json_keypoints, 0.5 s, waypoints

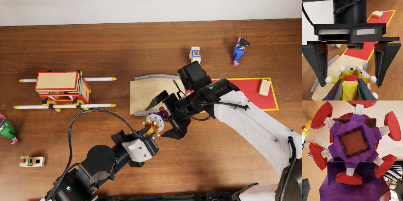R 247 6 152, -14 72 -68, -78 -51 -38, 93. L 203 30 206, 63 -70 -33, -77 -51 -38, 16. Camera 66 30 793, 36 -1 -93, -3 -100 0
{"right": {"points": [263.9, -80.1, 233.3, 290.7, 34.9, 173.2, 203.4, -22.1, 130.6]}, "left": {"points": [127.6, 114.2, 245.6, 189.4, 20.5, 199.5, 217.0, 38.8, 213.2]}}

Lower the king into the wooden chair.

{"right": {"points": [262.7, -80.9, 233.9, 290.5, 34.0, 173.7, 202.7, -22.9, 130.8]}, "left": {"points": [128.3, 113.6, 247.1, 196.3, 23.7, 205.0, 211.7, 33.9, 212.6]}}
